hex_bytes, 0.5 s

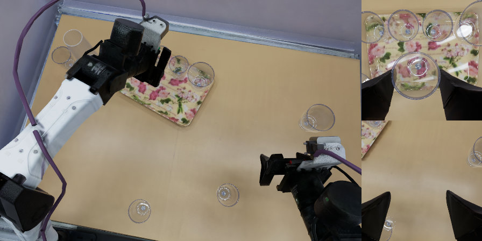R 240 549 51, -3 52 85, 100 1 3, 83. L -81 605 310, 36 73 59, 86 0 -52, 62. Camera 757, 0 97 24, 100 0 0

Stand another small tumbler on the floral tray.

8008008008008008000196D0813A318007FA801766
